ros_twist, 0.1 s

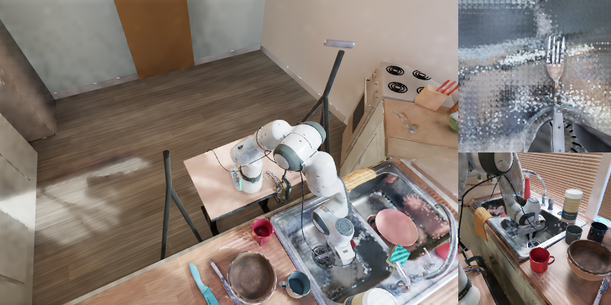R 514 183 -139, 3 17 -99, 98 -18 0, 30. Camera 650 -459 1124, -57 29 -77, 45 90 0

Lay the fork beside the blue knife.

twist: {linear: {x: 0.002, y: 0.005, z: -0.032}, angular: {x: 0.00, y: 0.00, z: 0.00}}
gripper: {position: 0.030}
